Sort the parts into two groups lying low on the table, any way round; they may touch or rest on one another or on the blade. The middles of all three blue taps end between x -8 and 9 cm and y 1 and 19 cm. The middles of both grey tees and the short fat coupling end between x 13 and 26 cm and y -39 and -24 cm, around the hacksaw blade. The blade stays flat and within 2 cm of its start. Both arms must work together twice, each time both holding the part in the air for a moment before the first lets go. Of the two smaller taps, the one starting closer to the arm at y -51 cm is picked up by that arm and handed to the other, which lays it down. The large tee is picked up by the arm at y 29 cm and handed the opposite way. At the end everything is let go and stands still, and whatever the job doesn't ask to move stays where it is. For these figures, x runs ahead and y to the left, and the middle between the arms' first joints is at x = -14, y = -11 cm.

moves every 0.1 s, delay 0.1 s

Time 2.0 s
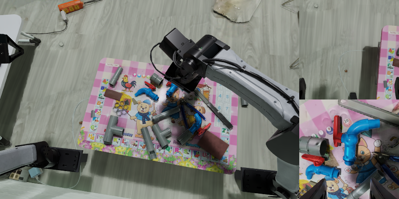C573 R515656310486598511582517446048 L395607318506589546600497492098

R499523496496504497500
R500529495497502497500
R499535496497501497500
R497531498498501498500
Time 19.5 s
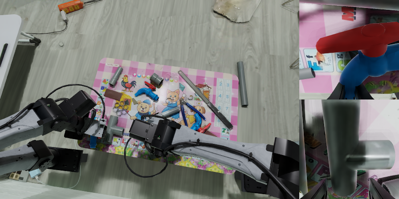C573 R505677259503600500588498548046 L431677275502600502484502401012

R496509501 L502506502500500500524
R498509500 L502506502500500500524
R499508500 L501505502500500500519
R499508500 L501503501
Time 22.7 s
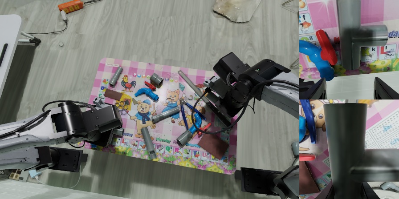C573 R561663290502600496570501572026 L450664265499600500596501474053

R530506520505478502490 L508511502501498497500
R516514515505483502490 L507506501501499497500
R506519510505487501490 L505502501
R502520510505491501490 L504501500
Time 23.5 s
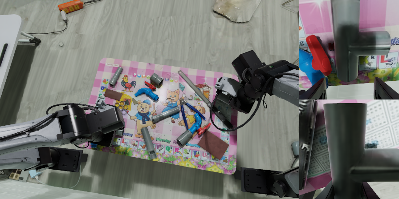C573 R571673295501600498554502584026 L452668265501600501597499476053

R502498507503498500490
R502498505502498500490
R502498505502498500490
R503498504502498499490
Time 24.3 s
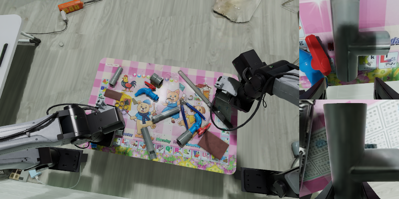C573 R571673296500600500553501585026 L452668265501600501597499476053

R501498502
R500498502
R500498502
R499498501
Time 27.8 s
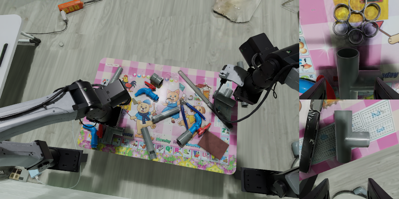C573 R570658300500600502552498585043 L456668281500600500597500476053

R503482492
R502482495
R501482497
R501482498
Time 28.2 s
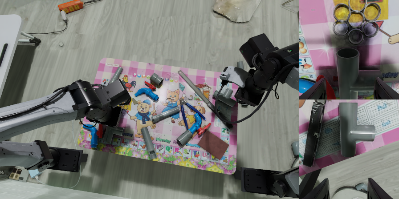C573 R571657298502600498552501585043 L456668281500600500597500476053

R500484499
R500489499
R500496498
hold
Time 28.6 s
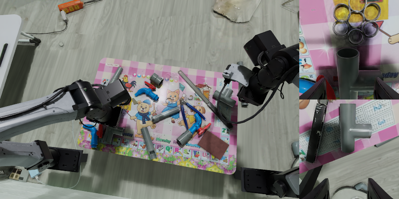C573 R571653297501600501553499585043 L456668281500600500597500476053

hold
hold
hold
R499501501500501501514 L499502500
R498501501501502502514 L499505501
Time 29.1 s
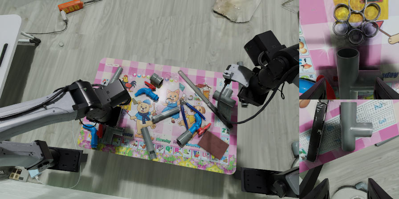C573 R572652297501600500553499585046 L456668281500600500597500476053

R496500501502505504508 L499512501
R494500502503507506500 L499518502
R492499502505509509500 L500523502
R488501502506510511500 L502525502
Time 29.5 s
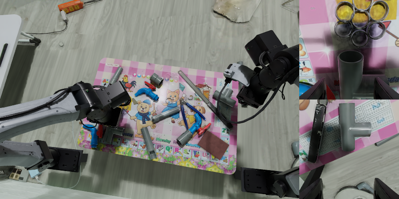C573 R571652297500600502556499583057 L454672281499600499597501477053

R487502503506511513500 L504520503
R486502506506512514500 L505515504
R485502507506512515500 L506508504501501497500
R485501508506512515500 L505504503
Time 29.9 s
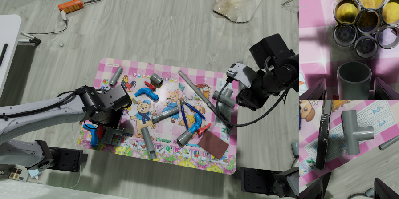C573 R569651296492599506564501577057 L454678281498600499597502477053

R485500508506512516500 L503501502
R485500509506511516500
R485500509506511516500
R485499510506511516500
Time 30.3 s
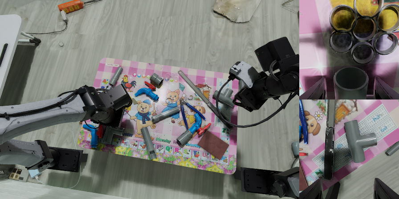C573 R567651296482598512572505569057 L455679282500600500597500477053

R484499510505510517500
R484498511506510517500
R484498510505510517500 L500501499500500500460
R484497510506509517500 L500501499500499500460
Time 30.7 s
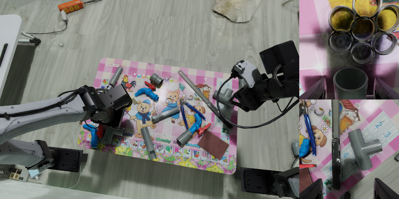C573 R564650296472595517578512561057 L455679282500600500597500476043

R484496511506509517500 L500500500500499500472
R484495511506509517500 L500500499500499500476
R484495512506508517500 L500498499500499501476
R484495512505508518500 L500496499500499501476
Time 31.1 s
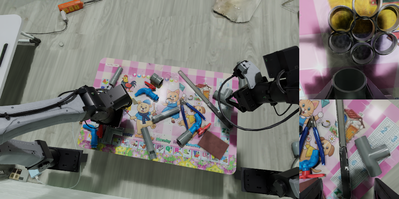C573 R561650296463590522582520554057 L455679282500600500597500476030

R485495512505507518500 L500485499
R484494511505507518500 L500474499
R484493511506506518500 L503457499500499498490
R484492511506506518500 L508441501501498495490
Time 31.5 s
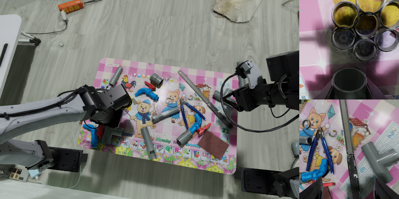C573 R559650297456586526583529547057 L454679281498600499597501476030

R484491512506505518500 L518436506502495486490
R484490512506505518500 L525439508502492479490
R484490512506504518500 L536449513500489469490
R484490511506504518500 L548456517499487460490
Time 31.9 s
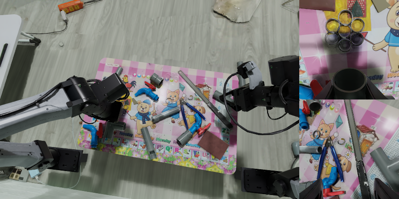C573 R556650297447580530582539542057 L459665284509600503597492478030

R485489512506504518500 L562457523500488452490
R485489511506503518500 L572456526501490446490
R484486510506503521500 L575455526501495444490
R482485508505504524500 L579450529503498442490
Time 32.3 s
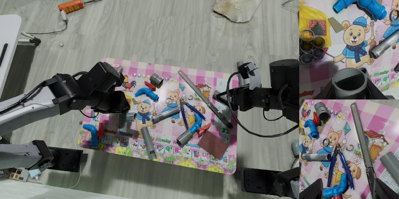C573 R553650298439571533578551536057 L472658290546589503589455493030

R479481503504503532500 L581443531505502441490
R475476499503502539500 L582439532507505441490
R472471495501498545500 L580439531508510443490
R469463492500494549500 L576435530510513444490
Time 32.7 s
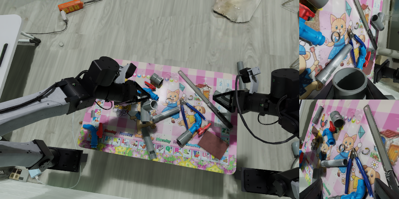C573 R549651295425556535565571527057 L492653298580560505560420495030

R468457491499488548500 L569430526513515448490
R468457488498482545500 L563423524516516451490
R467461486499480537500 L551419519518514457490
R466464483500478531500 L538422513517512464490
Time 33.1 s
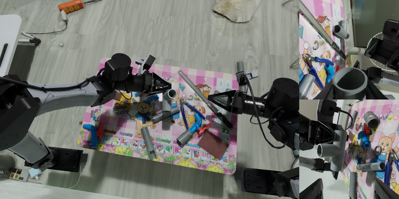C573 R541646294408525529531593519057 L511651306596527498527404491030

R464468484504482523500 L520436504514509474490
R464472485507486516500 L511449500511507482490
R468474491509491511500 L507460499508505486490
R472478499510495508500 L506466500507504489490
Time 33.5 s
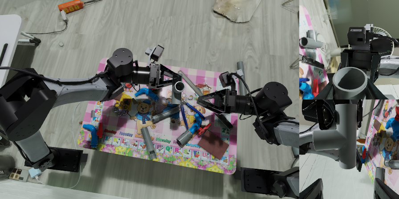C573 R530642290401508515510598515057 L517642309599510493509402482030

R479485504509499506500 L506468501507503490490
R486490505508501504500 L505469502506502490490
R492492505507502503500 L504473502506502491490
R495492505507502503500 L502482501504501494490
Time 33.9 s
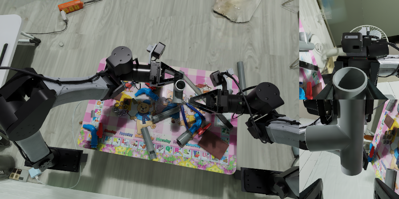C573 R524639289401504510506598518057 L518638309599506491504402480030

R496493505507501503500 L501491500502500497490
R497494504507501503500 L500497500
R497494503507500503500
R497494503506500503500
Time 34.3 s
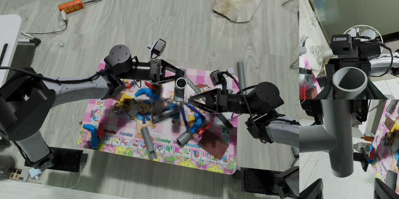C573 R524639290401504511506598518057 L519633309600501490498403477030

R497494502506500503500
R498493501506500503500
R499494501505500502500
R500496501503500501500
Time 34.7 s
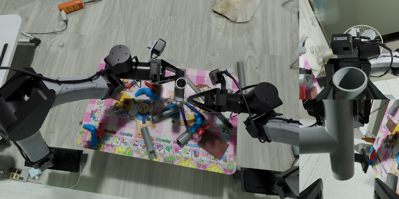C573 R523639291401502511505598521057 L519633309600501490498403477030

R500498500
hold
hold
hold
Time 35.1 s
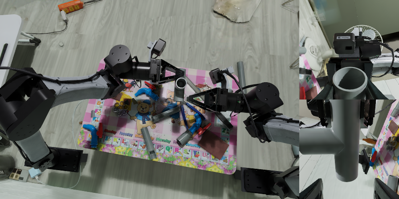C573 R523637291401501511504597523057 L519633309600501490498403477030

R498501500
R495501500
R488501500
R482501501499500500500
R479502502
R478503504
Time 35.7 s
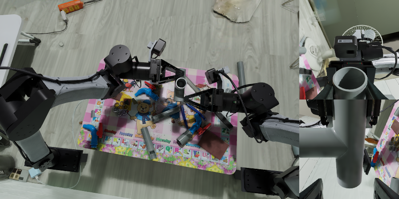C573 R519637290401500510503597524057 L519633309600501490498403477030

R484502505
R488503505
R495504504497502499500
R498504503497501499500
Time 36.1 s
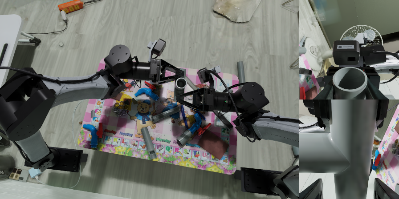C573 R513636291401500510502597525057 L519633309600501490498403477030

R499504502497501499500
R499504502497501499500
R499504501497500499500
R499504501497500499500
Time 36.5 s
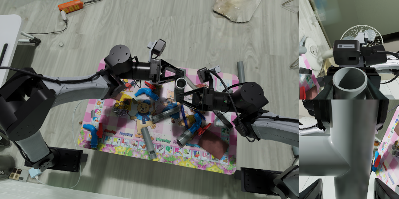C573 R513636291401500511503597525057 L519633309600501490499403477030

R499504501497500499460
R500504500497500499460
R500503500498500499468
R500501499499500500476
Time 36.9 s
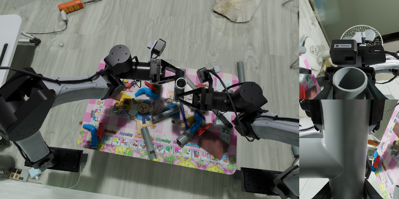C573 R513637292401501512503597524030 L519633309600501490498403477030

R500501499499500500476
R500501499499500500476
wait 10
L500500500501500500522
L500500501501500500522
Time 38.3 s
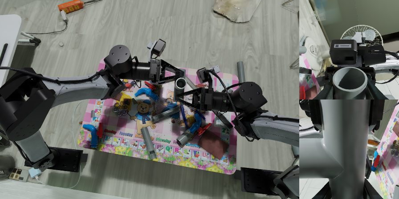C573 R513637292401501512503597523030 L519633309599501490499403477031

L500500501501500500519
hold
R502501501 L497498501
R502501500 L493498501
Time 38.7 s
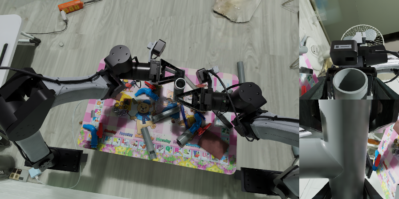C573 R513637291401501512503598521030 L519634309599501490499403477051

R506501500 L482499502
R511501500502500499490 L472497503
R519502503506503496490 L467494504505499500500
R527501506509506493490 L469491501510499501500
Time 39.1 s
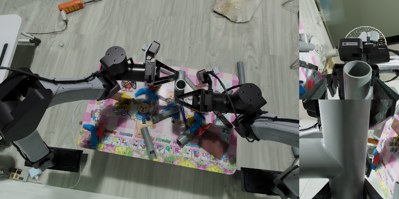C573 R514639291401502512505598520030 L513637310600504493503402479051

R533501511515510487490 L478494497516499505500
R535499514519512482490 L486501495520499510500
R536505518522512474490 L491510495522499515500
R538515520521513468490 L493517497524498519500
